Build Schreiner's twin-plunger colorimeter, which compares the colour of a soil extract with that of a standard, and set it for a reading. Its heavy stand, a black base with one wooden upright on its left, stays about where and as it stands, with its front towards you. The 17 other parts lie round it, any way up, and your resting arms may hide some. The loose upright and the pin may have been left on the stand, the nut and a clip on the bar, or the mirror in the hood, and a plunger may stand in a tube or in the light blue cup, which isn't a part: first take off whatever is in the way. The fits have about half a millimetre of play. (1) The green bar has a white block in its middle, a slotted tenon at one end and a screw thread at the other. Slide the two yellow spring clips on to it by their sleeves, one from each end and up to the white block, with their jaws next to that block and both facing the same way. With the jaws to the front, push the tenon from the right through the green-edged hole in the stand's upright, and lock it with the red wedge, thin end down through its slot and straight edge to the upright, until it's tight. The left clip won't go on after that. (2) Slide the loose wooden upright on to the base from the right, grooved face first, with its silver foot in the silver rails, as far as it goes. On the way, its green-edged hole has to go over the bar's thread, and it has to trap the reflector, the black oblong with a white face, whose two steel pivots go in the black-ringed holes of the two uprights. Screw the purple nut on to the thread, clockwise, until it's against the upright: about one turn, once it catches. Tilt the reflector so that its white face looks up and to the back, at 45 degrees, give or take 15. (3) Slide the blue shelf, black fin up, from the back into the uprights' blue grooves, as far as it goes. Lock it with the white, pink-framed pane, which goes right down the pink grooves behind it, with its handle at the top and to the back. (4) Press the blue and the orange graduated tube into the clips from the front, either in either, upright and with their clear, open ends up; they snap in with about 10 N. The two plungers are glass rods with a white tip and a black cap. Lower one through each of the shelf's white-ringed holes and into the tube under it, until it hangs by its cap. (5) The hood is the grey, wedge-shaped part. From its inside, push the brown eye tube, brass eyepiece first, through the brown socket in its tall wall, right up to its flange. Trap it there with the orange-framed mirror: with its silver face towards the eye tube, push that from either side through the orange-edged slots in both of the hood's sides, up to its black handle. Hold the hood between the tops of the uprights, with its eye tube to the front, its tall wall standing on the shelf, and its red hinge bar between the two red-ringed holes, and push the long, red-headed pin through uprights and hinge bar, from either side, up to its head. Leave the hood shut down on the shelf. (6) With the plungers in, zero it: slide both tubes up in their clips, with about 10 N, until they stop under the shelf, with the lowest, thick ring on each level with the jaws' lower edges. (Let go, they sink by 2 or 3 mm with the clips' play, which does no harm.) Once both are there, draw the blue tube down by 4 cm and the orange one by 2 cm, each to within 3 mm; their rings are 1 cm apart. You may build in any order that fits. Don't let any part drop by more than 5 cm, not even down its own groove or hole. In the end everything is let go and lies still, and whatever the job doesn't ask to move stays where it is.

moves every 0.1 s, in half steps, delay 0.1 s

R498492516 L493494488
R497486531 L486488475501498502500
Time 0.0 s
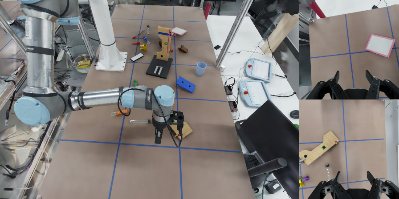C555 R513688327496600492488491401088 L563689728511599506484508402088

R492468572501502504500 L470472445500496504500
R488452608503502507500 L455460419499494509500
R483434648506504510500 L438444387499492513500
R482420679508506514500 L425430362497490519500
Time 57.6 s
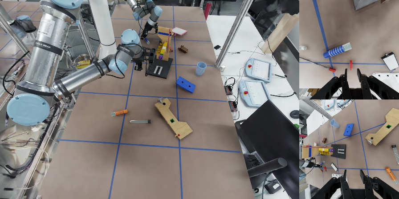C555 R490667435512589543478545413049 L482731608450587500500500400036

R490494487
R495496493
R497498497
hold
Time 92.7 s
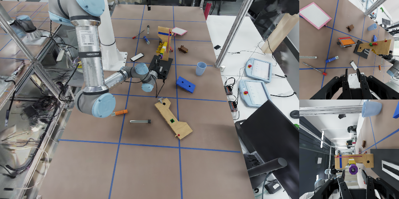C555 R523700494531500595498600501061 L502666615507589455512454412033

R513500538
R510500526
R507500517
R504502509
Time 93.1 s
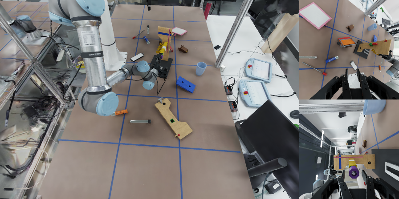C555 R524699498530500595499600501061 L502666615507589455512454412033

R501502504
hold
hold
hold
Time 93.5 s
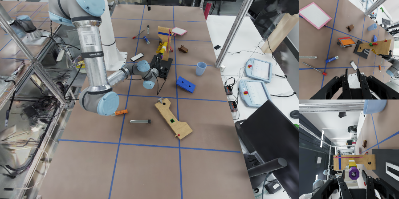C555 R525700499531500595499600501061 L502666615507589455512454412033

hold
R500500500500500500460
R500500500500500500460
R500500500500500500460
hold
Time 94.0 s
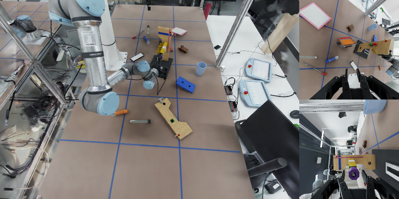C555 R525700499531500595499600501053 L502666615507589455512454412033

R500500500500500500460
R500498500500500500466
R500498500500500500466
R500498500500500500466
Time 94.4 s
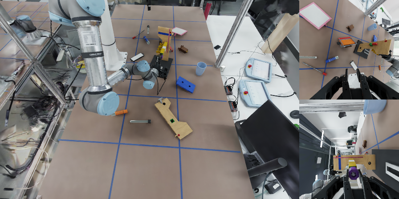C555 R525700499531500595499600501035 L502666615507589455512454412033

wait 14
R500500500489500466490
R499502498477500431490
R499502496467502399490
R498502494460502376490
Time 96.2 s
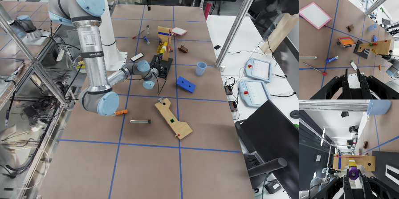C555 R525700499531500595510599497035 L502666615507589455512454412033

R497502493456502367490
R498502494454500361490
R498502494454500359490
R498504494453500357490
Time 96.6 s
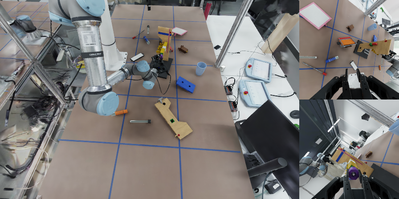C555 R525699499531499595560578481035 L502666615507589455512454412033

R499504496453500357490
R500504496453502357490
R500504496453502357490
R500504496453502357490
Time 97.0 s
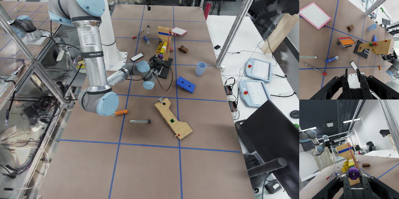C555 R524699498531499595592526470035 L502666615507589455512454412033

R500504496452502356490
R499504496452502356490
R499504496452502356490
R499502496453502357490
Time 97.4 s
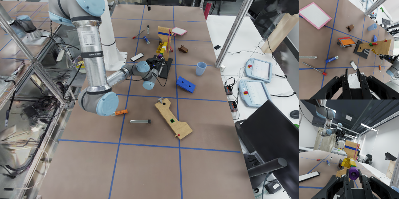C555 R524700498531499595589464471035 L502666615507589455512454412033

R499502498453502357490
R499502496453500357490
R499502496453500357490
R499502496453500357490
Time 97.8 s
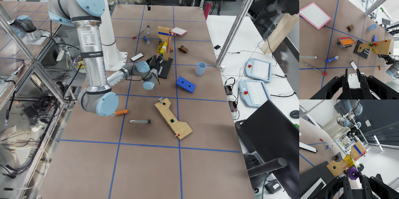C555 R525700498531499595551416482035 L502666615507589455512454412033

R499502496453500357490
R499502496453502357490
R499502496452502356490
R499502496452502356490
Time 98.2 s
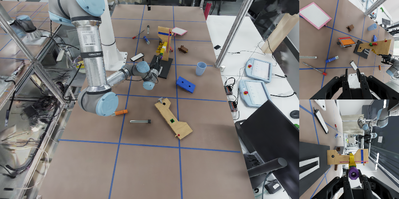C555 R524699497531499595494400501035 L502666615507589455512454412033

R498502494452502356490
R498502494453502357490
R499502496453502357490
R499502496451500358490
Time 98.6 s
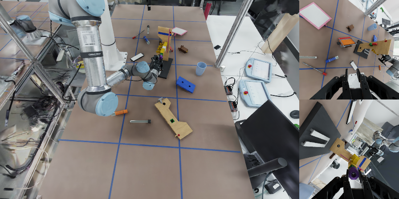C555 R524699497531499595439423519035 L502666615507589455512454412033

R497502499451500358490
R497502497451500358490
R498502494453500357490
R497502493453500357490
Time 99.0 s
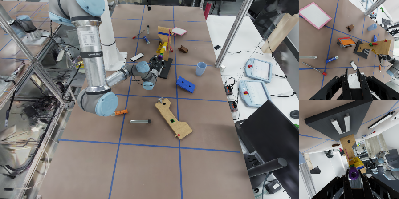C555 R524699497531499595408476530035 L502666615507589455512454412033

R497502493453500357490
R497502493453500357490
R497502493452502356490
R497502493452502356490
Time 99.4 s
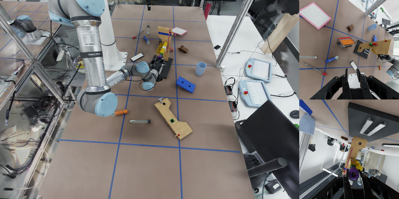C555 R524699496531500595412538529035 L502666615507589455512454412033

R497500493452502356490
R496500495453500357490
R497502497453500357490
R497502497453500357490
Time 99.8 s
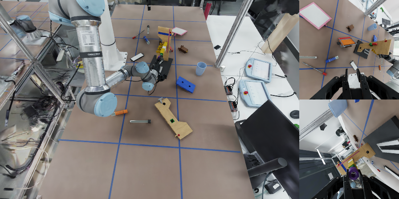C555 R524699495531500595451586516035 L502666615507589455512454412033

R497502497453500357490
R499502496453500357490
R498502494453500357490
R499502496453500357490
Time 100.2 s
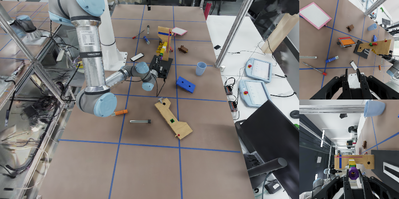C555 R523699495531500595508600498035 L502666615507589455512454412033

R498502494453500357490
R497502493453500357490
R497502493452502356490
R497502493452502356490
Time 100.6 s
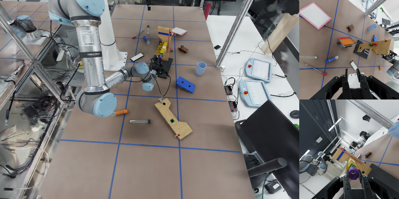C555 R523699494531500595562575480035 L502666615507589455512454412033

R498502494463502390490
R499502496475500426490
R497502497486500458490
R497502497492500480490
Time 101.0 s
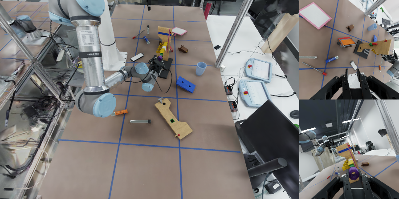C555 R523700494531500595590533470035 L502666615507589455512454412033

R500500500500500500490
R500500500500500500490
hold
hold
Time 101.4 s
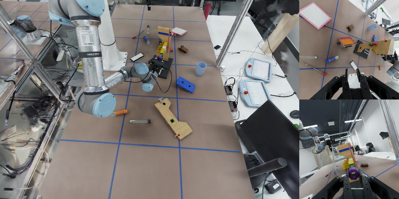C555 R523700493531500595591528470035 L502666615507589455512454412033

hold
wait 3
R497500493
R496500484
R493500477
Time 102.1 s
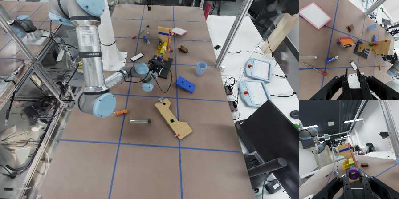C555 R523700493531500595591529470035 L502666615507589455512454412033

R492500475
R492500473
R491500471
R491500471
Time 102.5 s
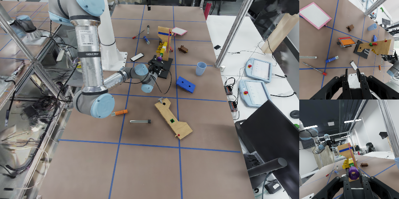C555 R522700491531500595591529470035 L502666615507589455512454412033

R491500478
R494498485
R496498491
R498498494
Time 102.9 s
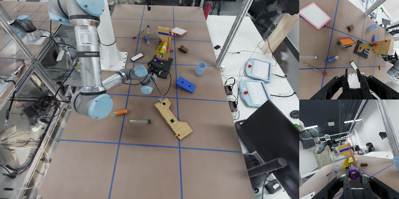C555 R521700488531500595591529470035 L502666615507589455512454412033

hold
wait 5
R500490506506498504490
R502480510513496510490
R500452517526492522490
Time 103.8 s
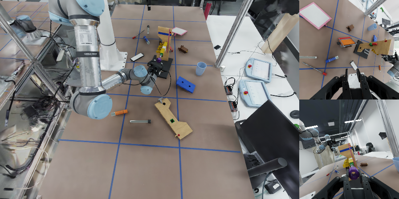C555 R521699488531499595591529470035 L502666615507589455512454412033

R498428522537486533490
R490400523549478548490
R484378526556468555490
R471366524559458563490
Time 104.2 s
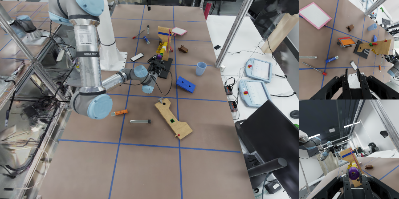C555 R521691490527490596588544480035 L502666615507589455512454412033

R461358522558448565490
R446360515553440565490
R433362511547432565490
R418372504539424562490
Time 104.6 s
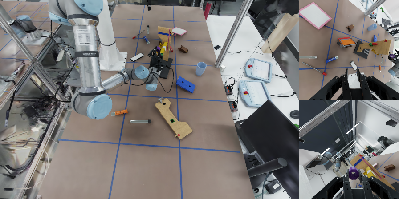C555 R516674493513471595574567510035 L502666615507589455512454412033

R407378498531416559490
R392394493519410553490
R381408486508406548490
R368438481492404540490
